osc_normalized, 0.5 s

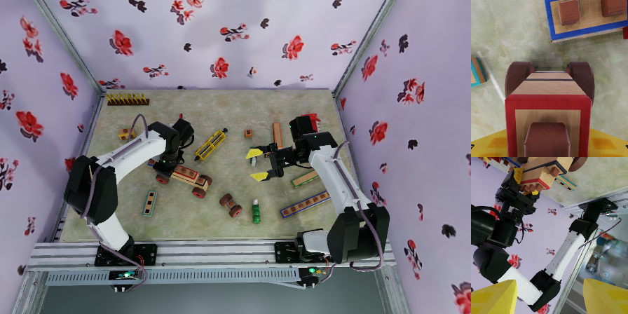R 220 -115 236, -6 92 -38, -86 -24 -44, 48. L 289 178 81, 8 23 -97, 92 -39 -2, 31. Camera -121 -44 912, 48 -3 -88, -2 -100 2

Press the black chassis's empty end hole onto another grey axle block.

[0.000, 0.000, 0.000, 0.000, 0.000, 0.000, -0.03, 0.001, 0.002, -0.003, 0.000, 0.000, 0.000, 1.00]
